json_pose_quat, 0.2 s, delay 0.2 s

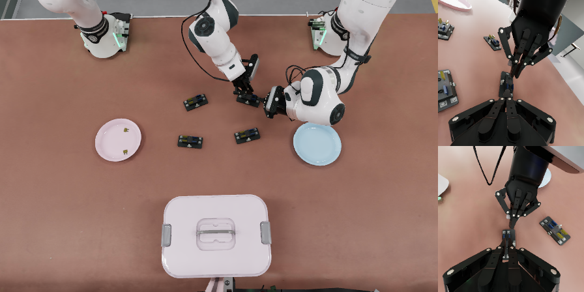R 281 123 78, 9 47 -88, 94 -33 -8, 10. L 311 174 54, -52 -55 -65, -85 30 42, 0. Camera 869 28 1034, -35 -3 -94, -1 100 -2
{"right": {"position": [0.281, 0.123, 0.078], "rotation": [0.172, -0.798, -0.551, -0.174], "gripper": 0.010}, "left": {"position": [0.311, 0.174, 0.054], "rotation": [0.414, 0.589, -0.693, 0.046], "gripper": 0.000}}

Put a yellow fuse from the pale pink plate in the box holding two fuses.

{"right": {"position": [0.294, 0.070, 0.110], "rotation": [0.147, -0.797, -0.565, -0.154], "gripper": 0.028}, "left": {"position": [0.311, 0.132, 0.094], "rotation": [0.370, 0.543, -0.746, 0.109], "gripper": 0.018}}
